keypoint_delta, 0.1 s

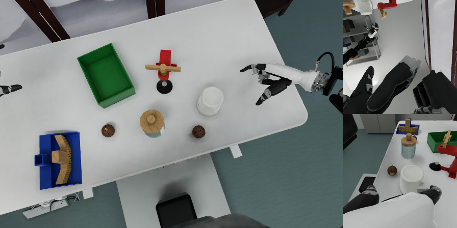R 234 650 264, -78 51 -37, -40 4 91, 95, tips -18 113 191, -9 206 181, -25 143 149, -46 147 143, -68 151 138. L -397 520 267, 93 5 37, -35 -19 92, 97, tips 41 91 187, 35 212 182, 49 130 148, 69 135 140, 89 138 129. Camera 810, 0 96 27, 100 0 0

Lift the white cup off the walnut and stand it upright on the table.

R473556493461459512482454521 L499500471507546487485552492
